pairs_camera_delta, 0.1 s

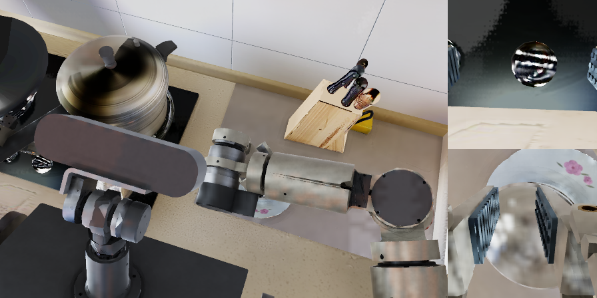R 108 78 937, 31 30 90, -81 58 9, 24. L -472 -2 1029, 10 20 97, 96 23 -14, 76. Camera 999, 0 -45 -89

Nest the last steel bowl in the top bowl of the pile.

R: position x=+56 y=+3 z=+4 rotation rx=-0.4 ry=+5.3 rz=+9.0 grip=+1
